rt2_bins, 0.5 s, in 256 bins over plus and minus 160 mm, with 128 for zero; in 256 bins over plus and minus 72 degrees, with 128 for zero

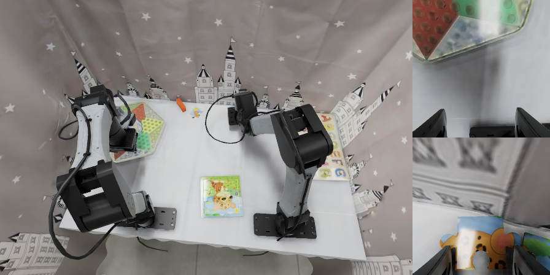R 443 -73 14, 70 14 -70, 20 -98 0, 50. L 189 306 131, -2 0 -100, 0 -100 0, 55. Camera -120 20 827, 47 3 -88, 6 -100 0

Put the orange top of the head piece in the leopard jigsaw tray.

0 128 128 128 128 128 128 126 128 128 128 128 128 128 113
